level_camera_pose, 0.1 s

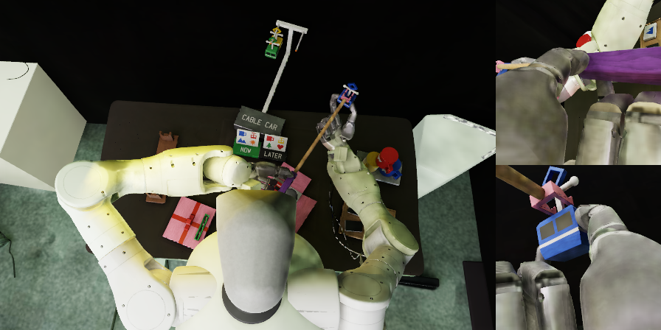R 288 1021 580, 15 -90 41, 73 -18 -66, 42, tips -34 -71 202, -32 -122 202, -15 -76 100, 4 -80 92, 22 -87 79. L 107 992 328, 99 9 -8, -9 100 -2, 16, tips -31 92 191, -31 117 192, -12 79 98, 5 80 91, 25 86 80. Camera 1310, -1 94 34, 100 1 0
R572755395515410541573482434042t500500500i500500500m500500500r500500500l500500500 L527748332599509492491600498016t500500500i500500500m500500500r500500500l500500500

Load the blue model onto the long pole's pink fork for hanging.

R572755394515410541573482434000 L527748332599509492491600498000t500499500
